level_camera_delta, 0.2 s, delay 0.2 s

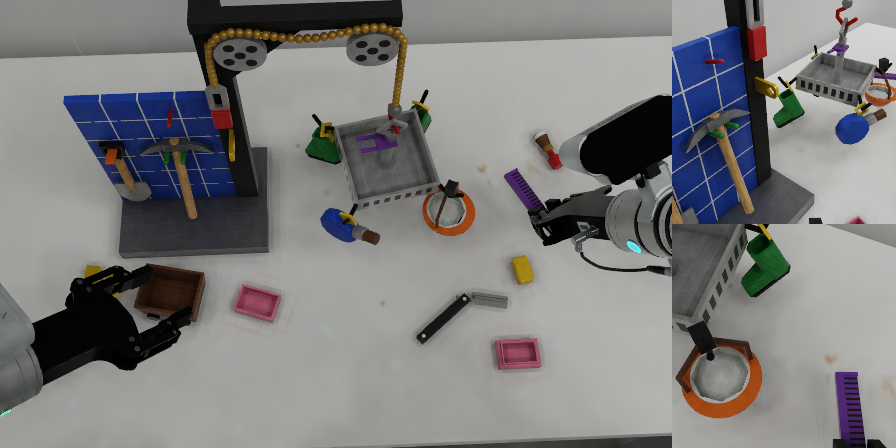R 224 731 327, -26 86 43, 87 2 49, 16. L -163 652 206, 59 59 56, 69 -1 -72, 49. Camera 794, 0 92 40, 100 0 0

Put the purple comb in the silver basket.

R495433464502503500484 L500500500500500500499
